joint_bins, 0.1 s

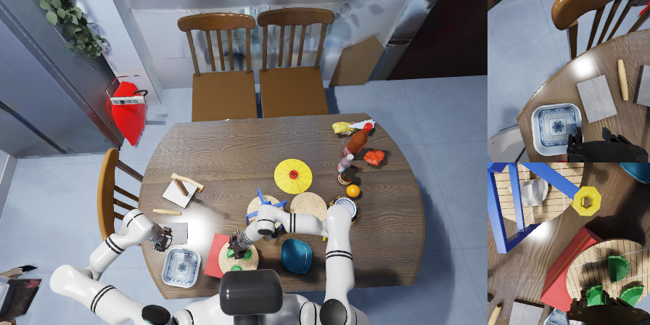R joints 70 94 -143 -91 86 61 147, 225 47 125, -14 38 -91, -94 -34 0, 30. L joints -34 -62 112 107 100 94 62, 270 295 170, 0 0 -100, 94 -33 0, 42. Camera 71 -10 1302, 42 -1 -91, -5 -100 -2

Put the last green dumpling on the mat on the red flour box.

128 128 128 128 127 128 130 171 128 128 128 128 128 128 128 167
